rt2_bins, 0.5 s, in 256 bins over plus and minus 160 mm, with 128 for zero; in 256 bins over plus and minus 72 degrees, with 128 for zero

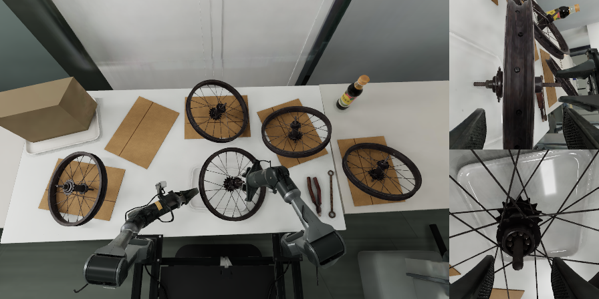R 234 -108 167, 11 43 -90, -96 28 2, 45. L 202 99 164, 47 -83 -30, -12 -40 91, 62. Camera 0 -10 1193, 34 -2 -94, -3 -100 1

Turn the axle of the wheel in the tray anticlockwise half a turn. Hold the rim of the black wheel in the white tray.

0 129 134 115 128 128 128 143 138 110 118 128 128 128 97
